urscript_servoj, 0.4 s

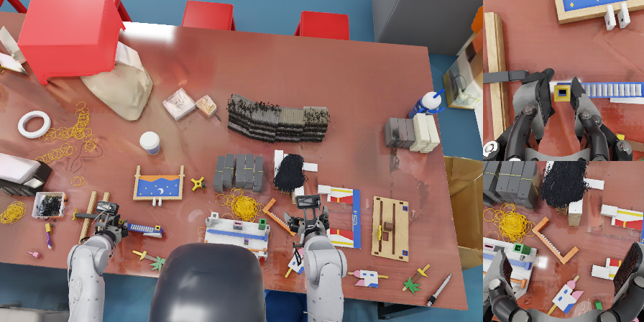R joints -88 -79 92 -126 -77 -3 65, 459 -235 239, 79 13 -59, 16 -99 -1, 121. L joints 93 -76 -106 -93 73 -21 -40, 425 396 65, 70 -7 -72, -9 -100 1, 17. Camera 58 -50 1396, 44 2 -90, 8 -100 1
servoj([-1.5365, -1.3837, 1.5981, -2.1910, -1.3394, -0.0535, 1.1289]) # right
rq_move(0) # right
servoj([1.6280, -1.3178, -1.8542, -1.6233, 1.2708, -0.3602, -0.7064]) # left
rq_move(219) # left

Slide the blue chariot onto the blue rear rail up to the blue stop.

servoj([1.6365, -1.3156, -1.8699, -1.6822, 1.2444, -0.3569, -0.7562]) # left
rq_move(255) # left
